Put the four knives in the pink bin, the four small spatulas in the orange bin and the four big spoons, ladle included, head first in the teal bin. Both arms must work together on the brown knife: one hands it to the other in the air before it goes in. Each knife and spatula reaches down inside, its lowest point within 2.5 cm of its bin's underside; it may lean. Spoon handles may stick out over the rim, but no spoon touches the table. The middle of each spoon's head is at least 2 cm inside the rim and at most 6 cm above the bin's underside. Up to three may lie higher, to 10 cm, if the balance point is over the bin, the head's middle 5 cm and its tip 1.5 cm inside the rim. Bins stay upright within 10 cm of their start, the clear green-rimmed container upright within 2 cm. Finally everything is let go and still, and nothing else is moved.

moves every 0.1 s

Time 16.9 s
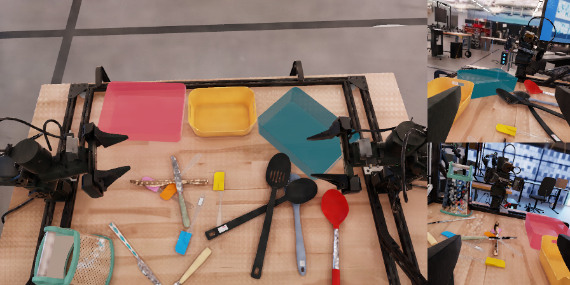C564 R555673326400502498498480598080 L450669331598494521520488403080

R496505496505500493500 L508505492496500507500
R492509491510499486500 L516511485493500513500
R489514486515497478494 L524516475489499520494
R486517485518496474494 L529521470487498525494
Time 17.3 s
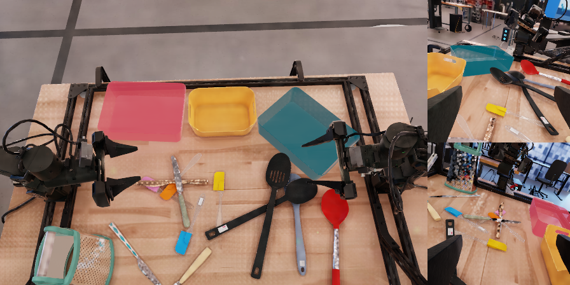C564 R552677322403524497489467594076 L457674324596517521524482405077

R485518483519494472490 L530522464485497527489
R485518484519493472493 L529525464485496529492
R485518483517490471491 L527524462486495529491
R485519482517488471495 L525525461486495529494
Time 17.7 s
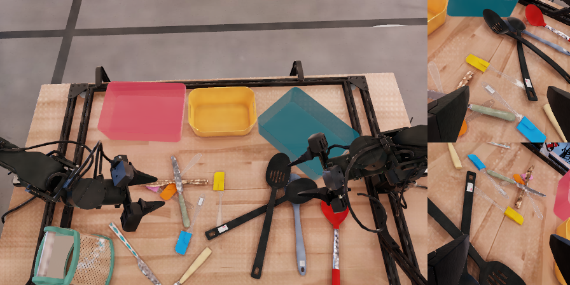C564 R546686315421561497462454580065 L468684309579558518538476411064

R486519482515487471492 L523523459486494529491
R486518482514485471495 L521524459487493530494
R486517483512484471492 L518523458489493530492
R486518481510482471495 L517523457489492529495
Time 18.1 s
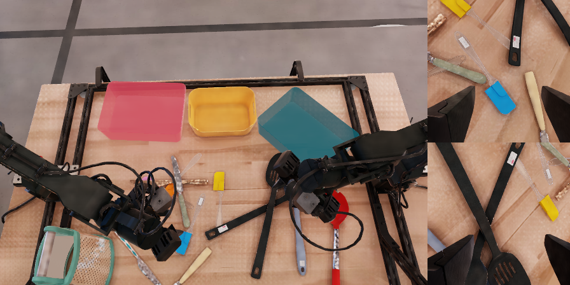C564 R541694308452588498429462559057 L476694292547587512556481419054

R486518482508482472492 L514522457490491529492
R487517483507482472495 L512520457491491528494
R489515485504483476494 L509517463493493524493
R490512487502485479500 L507515467494494521500
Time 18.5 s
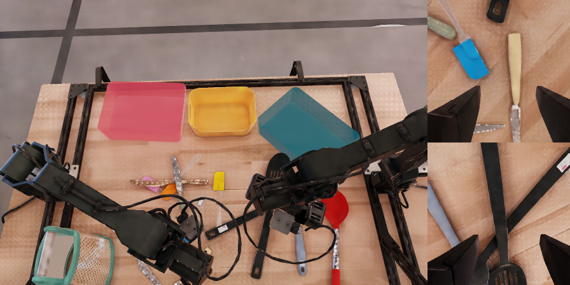C564 R537700302487599499408488537049 L481702276512599505569495428045

R492509490501489483495 L504512475496495516500
R494507491501491487500 L503509480497496513500
R497504496501495493500 L502505490499498507500
R499501499 L500502497
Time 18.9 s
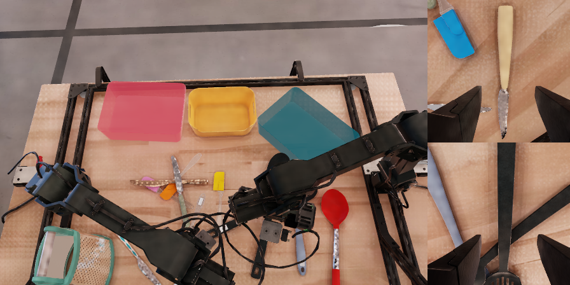C564 R535703299502600500404502527045 L482705269497600502572503431044

hold
hold
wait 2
R501514502 L500514501
R502528505 L500527501500499500500
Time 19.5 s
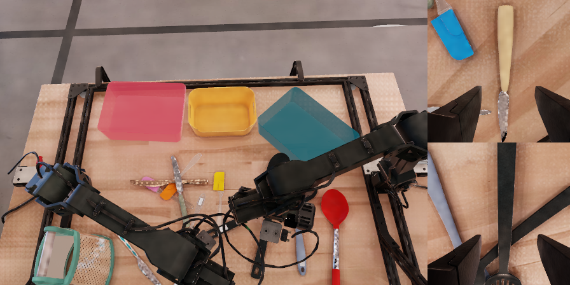C564 R535706300502600500404502527045 L482708269497600502572503431044

R502534504 L500534500
R501533503 L501534500
R500528501 L500528500
R501524501 L500523500
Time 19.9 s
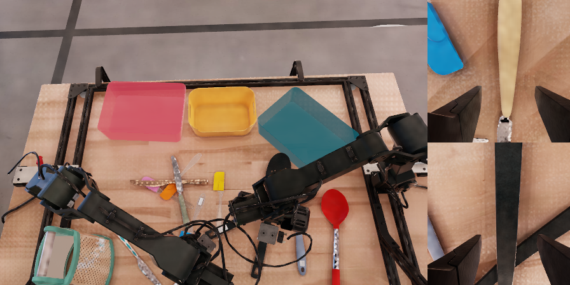C564 R536718301502600500404502528045 L482720270497600502573503431044

R500516500 L501516499
R500511500 L500511500
R500505500500500500494 L500506501500499500494
R501503500500500500494 L500502500500499500494
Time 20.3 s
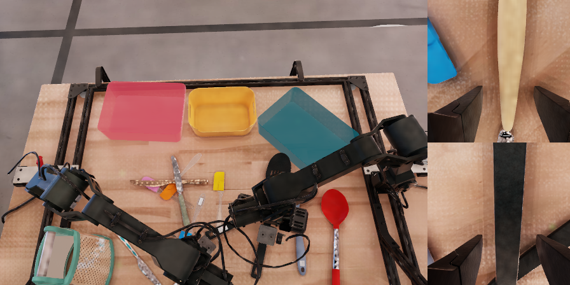C564 R536722301502600500404502528042 L482724270497600502573503432041

R501501500500500500488 L500501500500500500488
R500500500500500500488 L500501500500500500488
R501500500500499500488 L500501500500500500488
R500500500500499500488 L500500500500500500488
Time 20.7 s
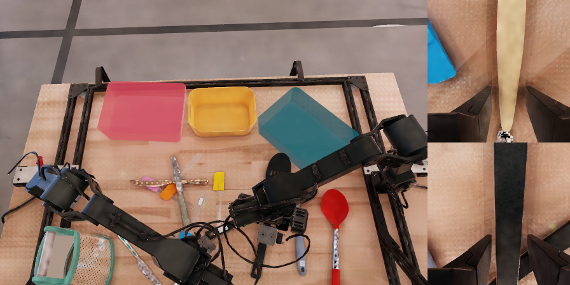C564 R536722301502600500404502528025 L482724269498600501573503432024

R500500500500500500488 L499500500500500500488
R500500499500500500488 L500500500500500500488
R500500500500500500491 L500500500500500500492
R500500501500500500494 L500500500500500500494
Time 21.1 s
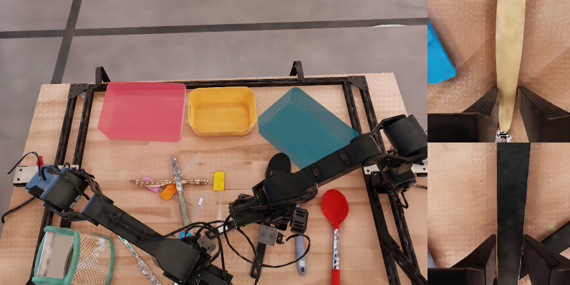C564 R536722301502600500404502527019 L482724269498600501573503432015

R500500500500500500494 L500500500500500500495
R500500499500500500504 L500500500500500500495
R500485500 L500486500500500500504
R499469501 L500472500
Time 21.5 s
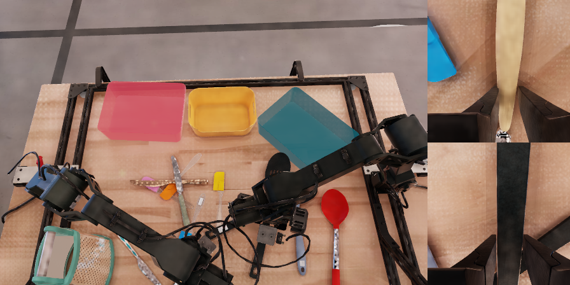C564 R535719301502600499404502527019 L482722269497600502573503432015

R500450500 L498456510500501500500
R501439501500501500500 L497447519499502500500
R502433505500505500500 L493454537499504500500
R502433508500507500500 L490465549500505499500
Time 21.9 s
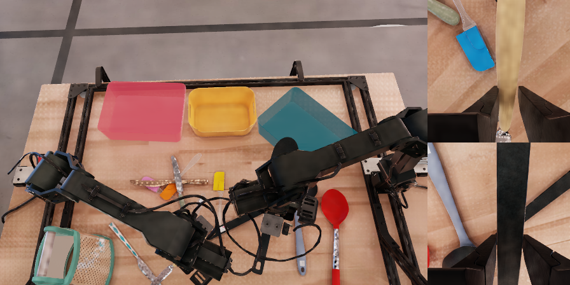C564 R536695302502600500405502531019 L480704280497600501571503429015

R504445520502516502500 L488480558500506499500
R506457530503525503500 L487488560500507500500
R507478539503532503500 L486496563500507500500
R508493542502535504500 L487498562500507499500
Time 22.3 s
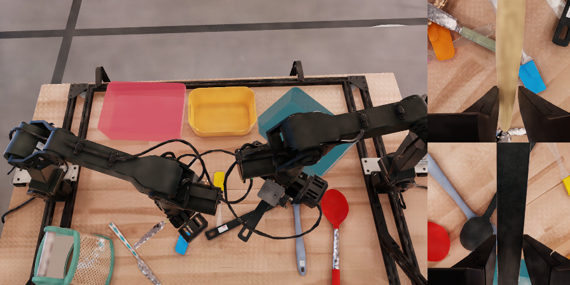C564 R537680314499600503422497562019 L474699304497600501564503423015

R508501543502536504500 L487500563500507500500
R508501544502536505500 L487499563500507500500
R508500543502535505500 L486499563500507500500
R508500543502535506500 L486499563500507499500
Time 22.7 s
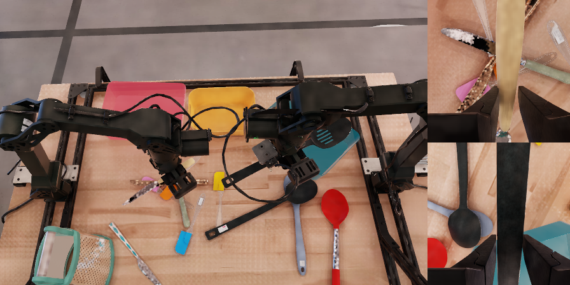C564 R539680332495600508461491592019 L469699330496600500557502418015

R508500543501536506500 L487499563500507499500
R508500543501536507500 L487499563500507499500
R508500543500535507500 L486499563500507500500
R508499543500535508500 L486499563500507500500
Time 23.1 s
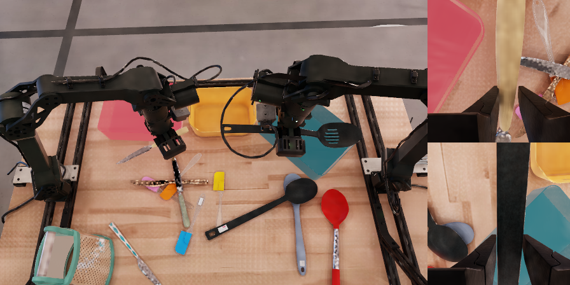C564 R541680350491599513511488599019 L463699355497600500548501413015

R509500543500535508500 L486499563500506500500
R509500544500536509500 L486499564500507500500
R508500542499534509500 L487499561500507499500
R508499541499533509500 L487500558500507499500
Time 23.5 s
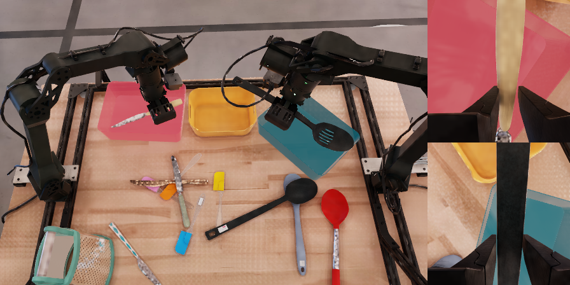C564 R544680368487597518557492582019 L458699380497600499540500408015

R507501535499528508500 L490502549500505499500
R506503530499525507500 L491504543500504500500
R504509521499517505500 L494506530500503500500
R502513514499512504500 L495508521501503500500
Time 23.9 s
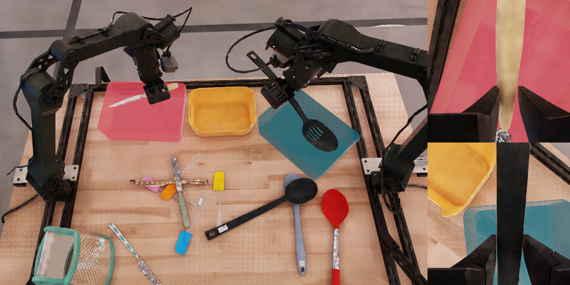C564 R546682379485596522580499561019 L454702395497600499535500407015

R501510506499506502500 L498505510
R500503502 L500501504
hold
hold
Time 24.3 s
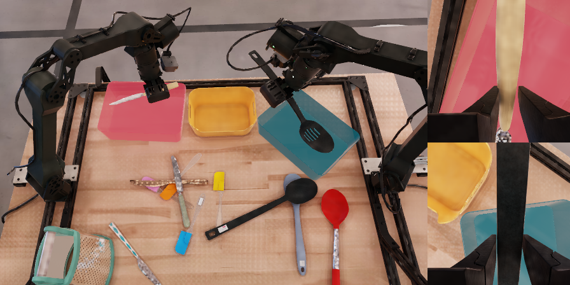C564 R546684380485596522582500558019 L454703397497600499534500406015

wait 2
R500513500 L499510499
R501526499 L497521497
R502537499 L497528498
R501539500 L498530498
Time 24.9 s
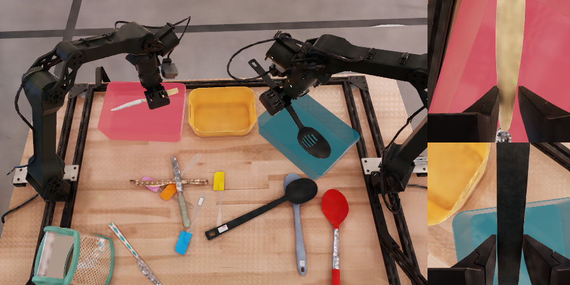C564 R547694380485596522582500558019 L453711396498600500534500406015

R501537500 L499526499500499500500
R500533500 L499524500
R500526500 L499519501
R500522499 L500517500
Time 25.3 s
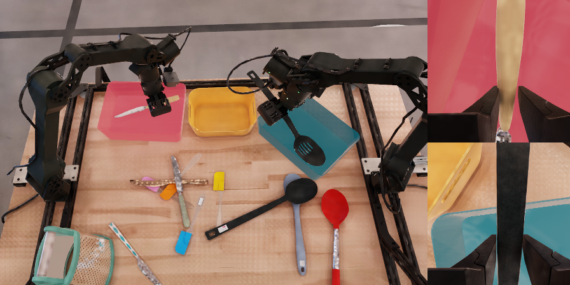C564 R547706380485596522582500558019 L453720396497600499534500406015

R500516499500499500518 L500512500500499500518
R501511500500499500518 L499509500500499500518
R500505500500500500513 L500504500500500500513
R500502500 L500502500
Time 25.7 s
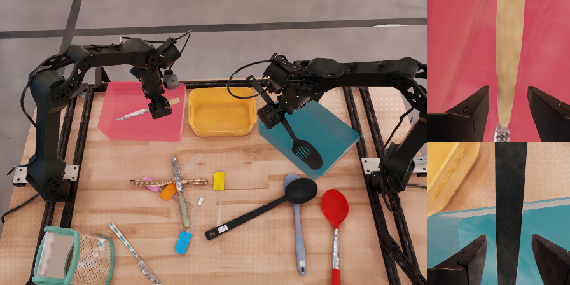C564 R547710380484596522581500559036 L453722396498600500535501406031

hold
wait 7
R501485499 L500489501
R501471497500499499500 L500478500
R505466478501487496500 L502465495500497499500
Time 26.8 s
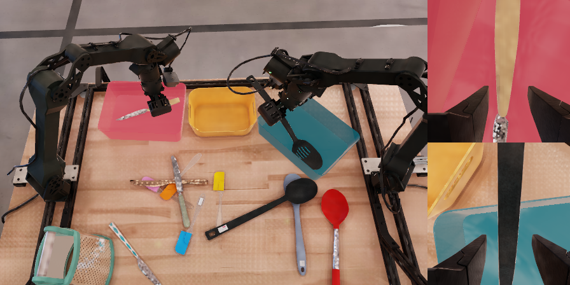C564 R547703378485597521580499560036 L452718395497600499535500406032

R511470457501476492500 L504458488500494499500
R512480446502468491500 L509461475501488499500
R513489442501467491500 L512467464501483500500
R513496441501466491500 L514478454500479500500
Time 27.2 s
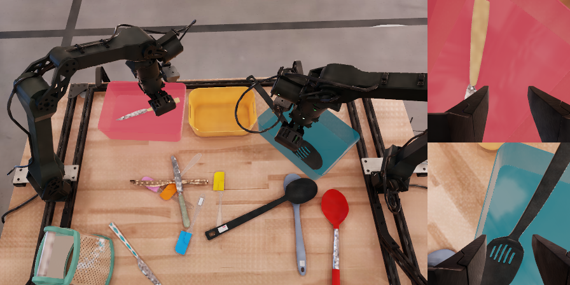C564 R552696356487598517547491588036 L456704384497600500552501414032

R514498441501466491500 L514485452500478500500
R514500441501466492500 L513492449500477500500
R513500441501466493500 L514496449500476499500
R513500441500465493500 L515498449500476499500
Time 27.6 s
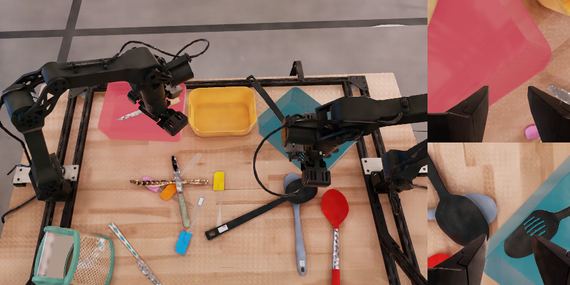C564 R558695332491599513500487599036 L462701364497600499576502435032

R514500440500465493500 L516498449500477499500
R514501440499466493505 L515499449500477500500
R514500440499466494505 L515499449501476500500
R514499441499466495500 L515499449500476500500
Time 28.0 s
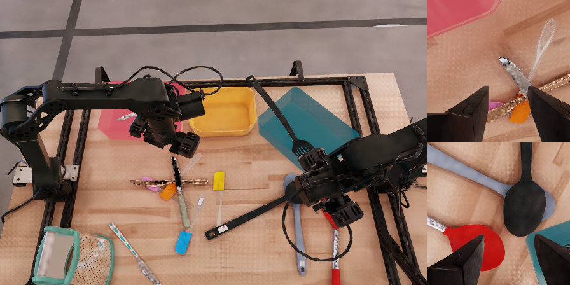C564 R565695308494599509453490588040 L468701344497600500593503463032

R514499441499465495500 L515498449500476500500
R514500440498465495500 L514498449500477499500
R514501441498465495500 L514500449500477499500
R514504442498466496500 L514501453500478499500
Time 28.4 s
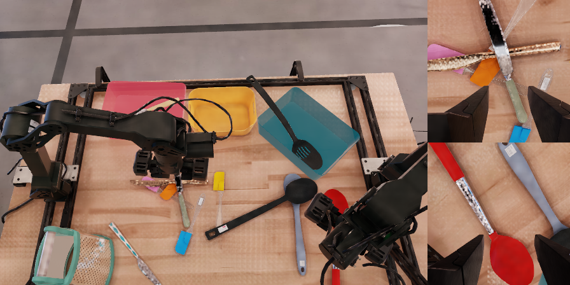C564 R572696284498600505417496555041 L474701323497600500600503495032

R514506444498467497500 L513501458500480500500
R511511453497472498500 L510503466500484500500
R509515461498477498500 L508503470500487500500
R506519475499486498500 L506505479500490500500
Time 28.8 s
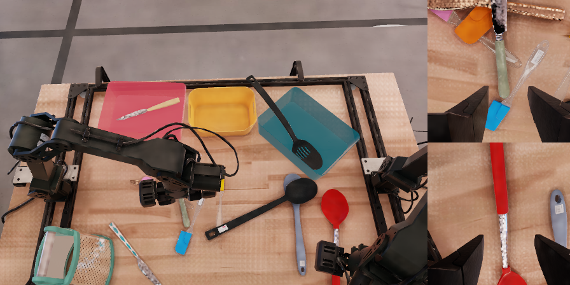C564 R577701267501600501402501522041 L478703310497600500599503516032

R503519486499492500500 L505506484500493499500
R501511495499497500500 L502504493500496500500
R500504499 L501501498
hold
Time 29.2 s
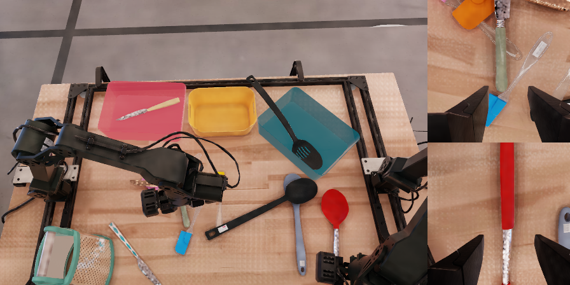C564 R577705265501600500402501517041 L478704307497600500598503521032

hold
hold
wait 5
R499513502500498500500 L499513500500499499500
R498527505500497500500 L497527501500497500500
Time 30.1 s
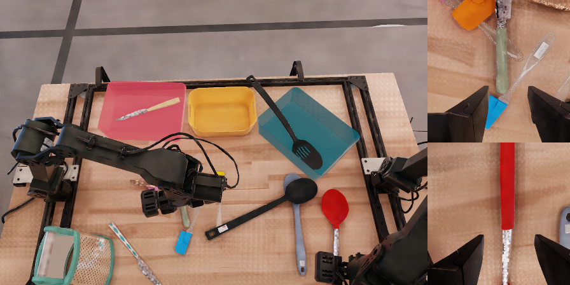C564 R577708265501600500401501516041 L478707307498600500598502522032

R498534505 L497534501
R498534503500498500500 L497534501500498500500
R499530502 L498529500
R500524501 L499524500
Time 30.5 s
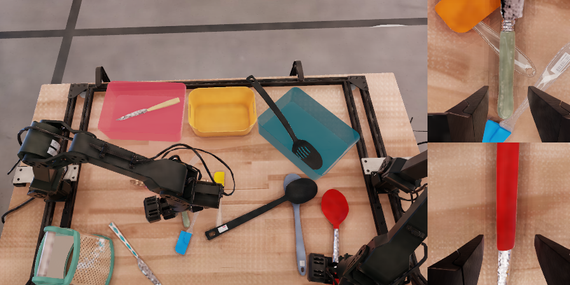C564 R576721267501600500401501514041 L477719308498600500597502524032

R500516501 L500516500
R500511500 L500511500
R501506500500500500494 L500505500500500500494
R501504501501500500494 L499502501500499500494
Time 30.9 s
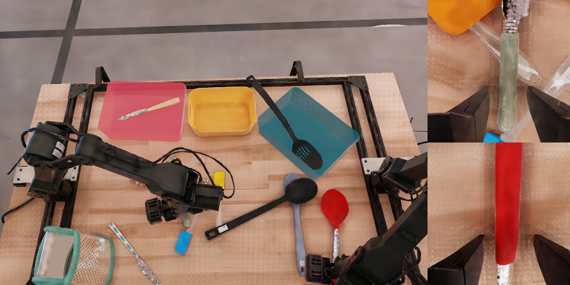C564 R576724267501600500401501513038 L477723308498600500597502524029

R500501500500500500488 L499501500500499500488
R499500500500500500488 L500501500500500500488
R500501501500500500488 L500501500500500501488
R500500499500500500488 L500500500500500500491
